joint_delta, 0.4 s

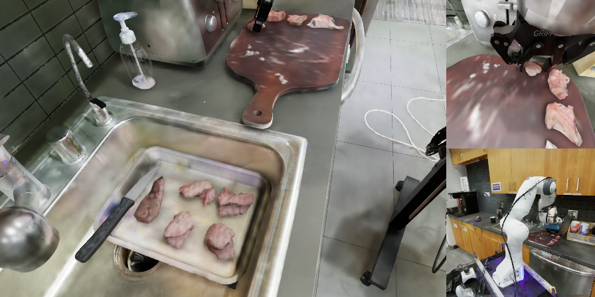R joints -8 27 17 -124 -22 166 0, 613 133 37, 26 9 -96, 44 -90 4, 57. Camera 252 797 422, 39 -49 -78, -83 -56 -7

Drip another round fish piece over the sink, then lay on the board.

R481458532492530464482501
